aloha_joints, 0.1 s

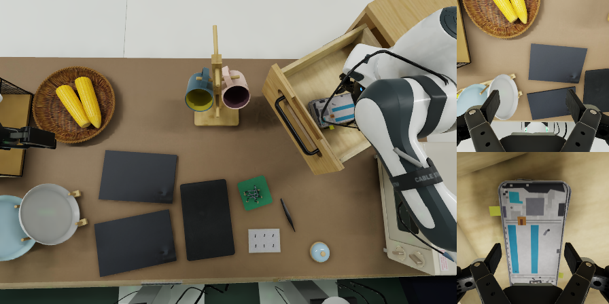R joints -4 27 12 -71 -5 96 -94, 686 -313 235, -1 0 -100, 97 23 -1, 88. L joints -10 3 9 -85 0 90 2, 571 412 355, 3 0 -100, 0 -100 0, 88. Camera 468 28 873, 16 -4 -99, -2 -100 3
[-0.167, 0.054, 0.154, -1.488, -0.006, 1.562, 0.039, 1.00, -0.063, 0.474, 0.209, -1.234, -0.090, 1.683, -1.649, 1.00]

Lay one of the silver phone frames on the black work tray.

[-0.167, 0.054, 0.154, -1.488, -0.006, 1.562, 0.039, 1.00, -0.062, 0.474, 0.208, -1.234, -0.090, 1.683, -1.648, 0.98]
